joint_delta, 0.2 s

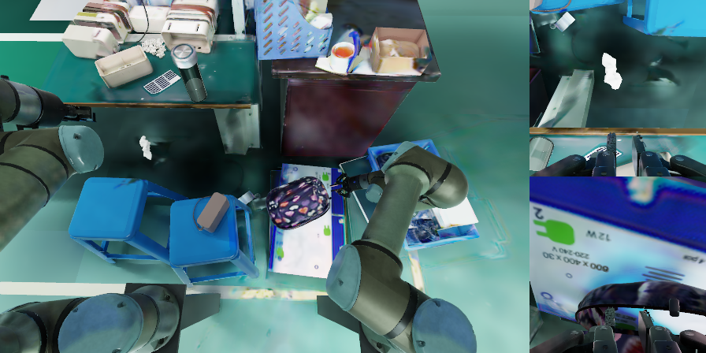R joints 55 15 61 -143 -53 -142, 583 -354 227, 8 67 -74, -98 -9 -19, 24. L joints 97 -99 130 -150 -94 6, 471 476 996, 50 0 -87, 0 100 0, 16. Camera 71 7 1531, 40 1 -91, 1 -100 -1

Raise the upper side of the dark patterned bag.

R481539427614580451501 L500500500500500500484
